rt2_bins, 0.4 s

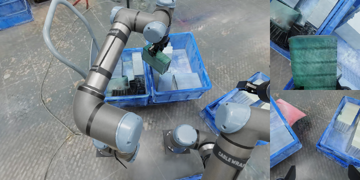R 93 -431 728, 43 -25 -87, -51 -86 0, 88. L 404 -93 625, 3 -1 -100, 62 -78 3, 47. Camera -168 46 1261, 48 -1 -88, -4 -100 -1

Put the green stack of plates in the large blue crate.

0 128 128 128 128 128 128 0 111 43 126 130 125 70 233
